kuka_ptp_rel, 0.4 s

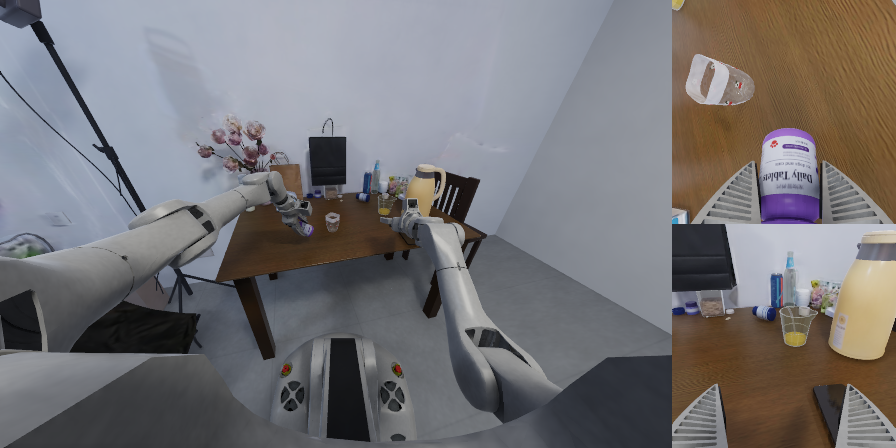R joints -67 -1 1 -103 0 -54 0, 522 -247 157, 92 -2 -39, -2 -100 1, 119. L joints 20 26 54 -50 26 3 -59, 540 182 97, 50 -21 -84, -84 13 -53, 60. Base. Camera -239 26 575, 86 0 -50, 0 -100 0

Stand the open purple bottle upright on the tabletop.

R: GRIP(119.8)
L: PTP_REL {A1 -3.81, A2 -2.75, A3 7.16, A4 1.40, A5 7.53, A6 -7.02, A7 0.66}
L: GRIP(52.6)
